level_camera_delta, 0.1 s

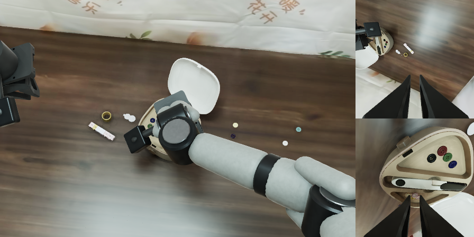R 16 1065 471, 16 96 23, -40 -15 90, 15. L -259 887 462, 29 96 -3, -95 28 -16, 14. Camera 1118, 0 91 42, 100 0 0

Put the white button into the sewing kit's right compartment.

R518487497497500502502 L500500500500500500501
